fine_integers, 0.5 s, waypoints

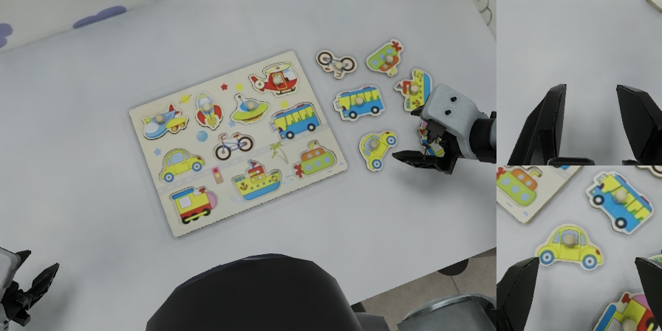R 230 -296 64, 45 47 -76, 68 -73 -4, 71. L 218 269 82, 49 -45 -74, -68 -73 0, 39. Camera 107 3 712, 23 -8 -97, -32 -95 0
22960,-29622,6389,-25181,-9702,-9090,7072,21763,26855,8166,25253,-9866,9663,3916

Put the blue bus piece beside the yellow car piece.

12998,-32816,10580,-25269,-8381,-11134,8164,21766,26851,8168,25260,-9876,9656,3954
